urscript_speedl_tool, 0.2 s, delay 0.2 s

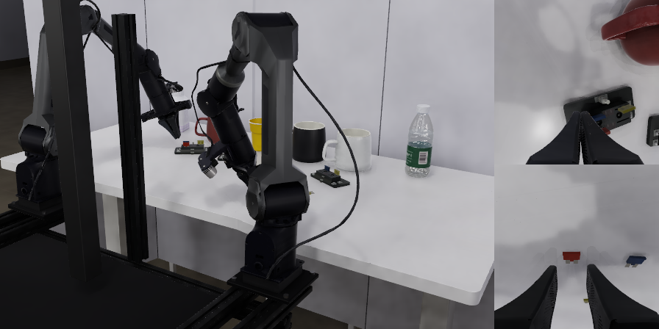R 19 467 1227, 38 92 8, -20 0 98, 27. L -194 451 1614, 34 93 15, 93 -32 -17, 0. Camera 500, 0 32 95, 100 0 0

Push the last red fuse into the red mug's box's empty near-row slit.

speedl(in_tool([0.015, -0.008, 0.026, 0.03, 0.04, -0.01]), a=5) # right
rq_move(183) # right
speedl(in_tool([0.000, 0.000, 0.000, 0.00, 0.00, 0.00]), a=5) # left
rq_move(255) # left
